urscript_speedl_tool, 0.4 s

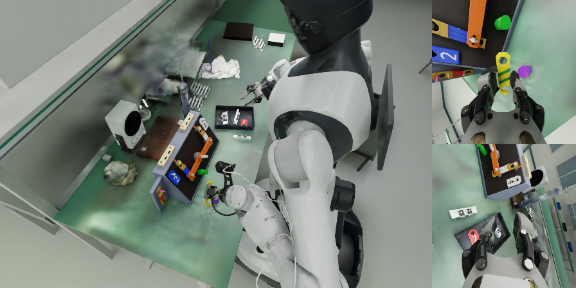R 136 795 890, -80 38 -47, -58 -69 43, 36. L -25 899 453, -52 71 47, 83 55 8, 25. Camera 995, 0 79 62, 100 0 0

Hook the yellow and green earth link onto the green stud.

speedl(in_tool([-0.043, -0.011, -0.100, -0.19, -0.08, -0.23]), a=5) # right
rq_move(178) # right
speedl(in_tool([0.129, 0.003, 0.022, 0.36, 0.18, 0.15]), a=5) # left
rq_move(255) # left
